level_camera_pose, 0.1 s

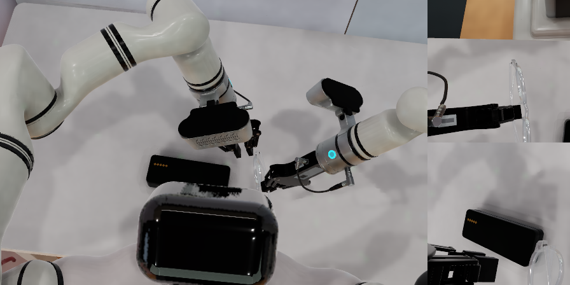R 98 904 328, -61 79 -7, 78 62 9, 4. L 52 848 375, 31 94 -14, -95 31 -4, 15. Camera 1017, 0 91 42, 100 0 0
R524726332439579493578562509004 L513712344531594486405531496015

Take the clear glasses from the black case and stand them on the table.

R524726332439579493578562509000 L514712344531594486405531497014
